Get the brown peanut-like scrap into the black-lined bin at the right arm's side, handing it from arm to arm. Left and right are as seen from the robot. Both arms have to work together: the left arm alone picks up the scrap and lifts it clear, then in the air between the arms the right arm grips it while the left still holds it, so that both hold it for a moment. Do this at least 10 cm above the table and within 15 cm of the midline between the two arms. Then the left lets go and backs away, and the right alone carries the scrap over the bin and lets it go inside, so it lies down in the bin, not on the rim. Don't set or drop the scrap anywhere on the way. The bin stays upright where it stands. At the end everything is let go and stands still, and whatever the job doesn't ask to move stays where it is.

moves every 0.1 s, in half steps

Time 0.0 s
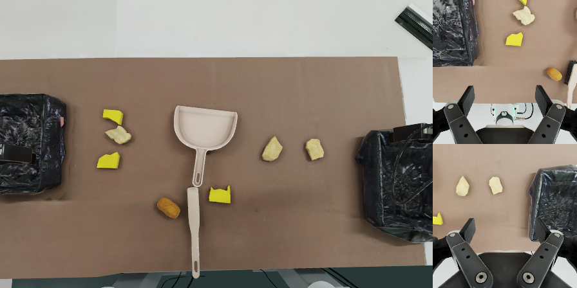C581 R610625272499600506600501497088e610579151 L401627260501600497600499505087e408580145

R478510494503486503500 L518514492501516497500
R457518491506472508500 L538528481503534497500
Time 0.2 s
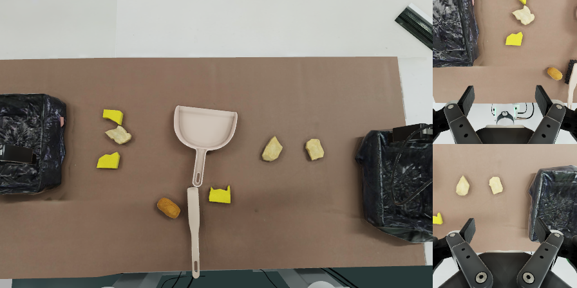C581 R609626272499600506600501499088e610579150 L401628260501600496600499501087e408580145

R437526486510460513500 L556542473504548494500
R428530479512456517500 L568548466506554493500
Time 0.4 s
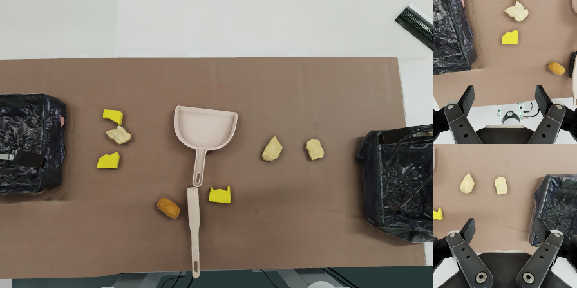C581 R604628272496600507600504509088e610579150 L405631259502600495599498489087e408580144

R426530471514454516500 L569548459508556492500
R426528465514454516500 L567546453509556492500
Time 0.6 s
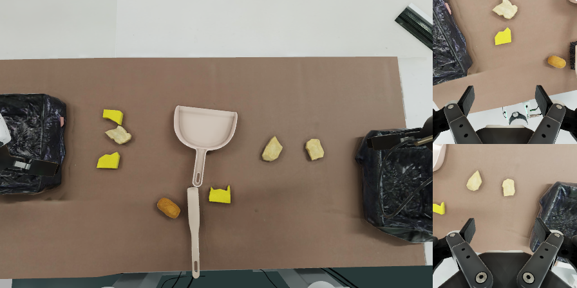C581 R599630272491599508598507521088e609579148 L410635257503600495597496475087e409580142

R426528465514454518500 L566546451509556492500
R426528465514454518500 L564548452509556492500
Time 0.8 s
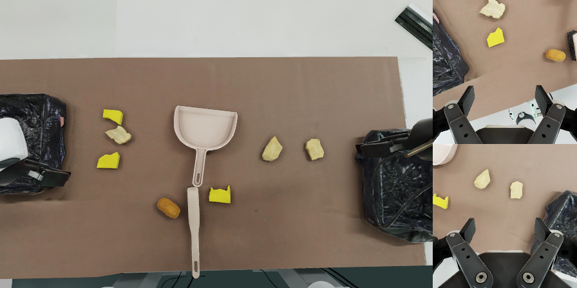C581 R593632270487599509594510532088e609578145 L415638255505600496592494462087e410579138

R426528467514454518500 L565550454509556492500
R427528468514452518500 L563550455509556492500
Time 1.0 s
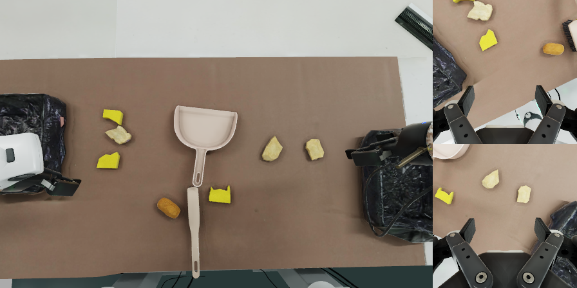C581 R588635268482598510589512544088e609578143 L419642252506600496586493449087e410579135

R427528468514452518500 L564550457509556492500
R428528470514454518500 L562550458511558491500
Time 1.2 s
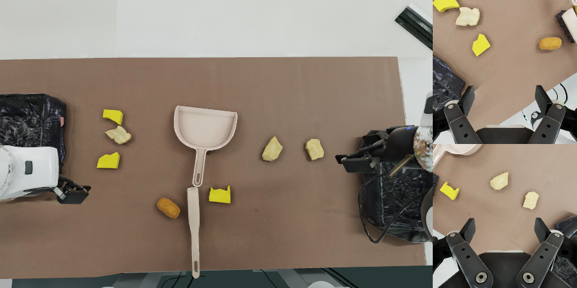C581 R582637267477597509583514555088e609578141 L424646250507600496577492437087e410579133

R428528470515454520500 L562550458511558491500
R428528470515454520500 L560550458511556491500
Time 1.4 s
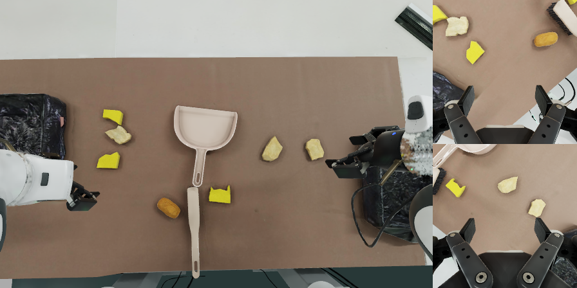C581 R577640266472596509575516565088e609578141 L428650248509600496567491426087e410579131

R430526469515454520500 L560550458509556492500
R433526471514456518500 L560552458509556490500
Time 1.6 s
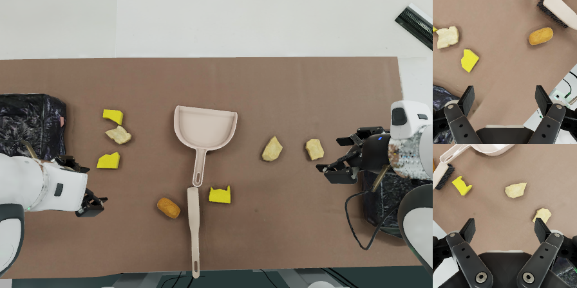C581 R571642264468594507566517573088e609578140 L433655245510599495555491417087e410579130

R431524471514456518500 L559552461509556490500
R431524471515456520500 L559554461510556489500
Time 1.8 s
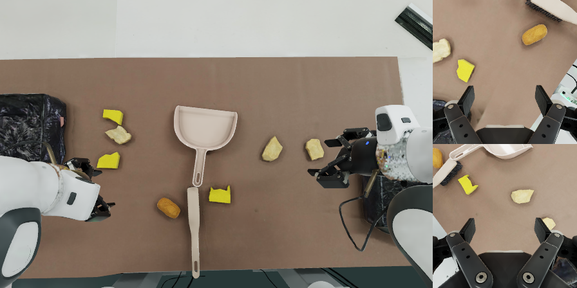C581 R566644262464593506556517581088e609578140 L437659243511599494543490410087e410579129

R432524473515454520500 L558554464510556489500
R432524475513454520500 L556554463510556489500
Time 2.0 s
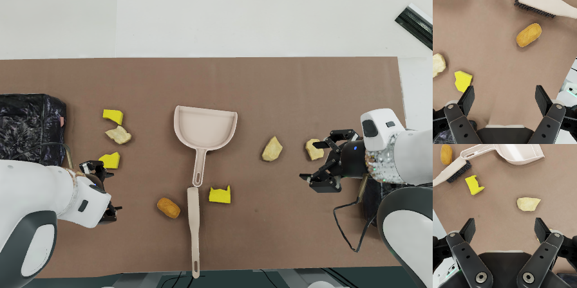C581 R560646260459591503545517588088e609578140 L441664241512599493529490405087e410579129

R431526478513454520500 L554554463511556491500
R430526480512456519500 L552554464510556489500
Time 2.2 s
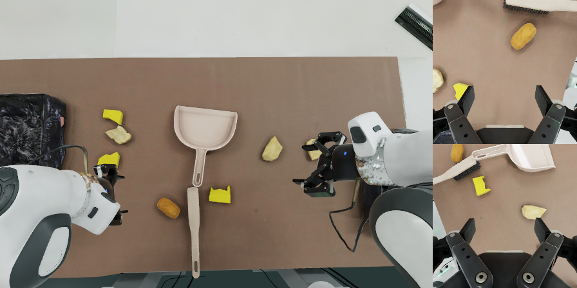C581 R557647259456590501536516592088e609578140 L444667240513599493518491402087e409579129

R428530486512456519500 L552556464509556490500
R427530488512456519500 L551558467509556490500
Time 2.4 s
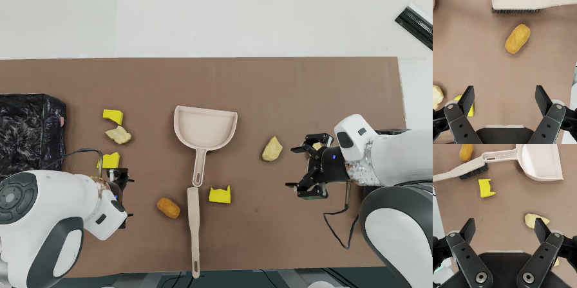C581 R550650257453588497522515596088e608578142 L449673237514599492500492400087e409579129

R427532488513456520500 L549562472509556490500
R427530488513456520500 L548566475509556490500
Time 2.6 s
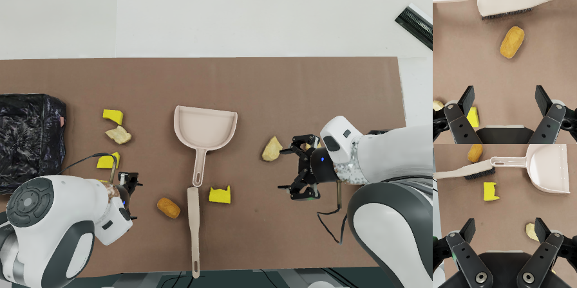C581 R545653255450586493510513599088e608578144 L452677234514599491486493401087e409579129

R427530488512456519500 L546570480508556488500
R427528488512456519500 L545574483506556489500
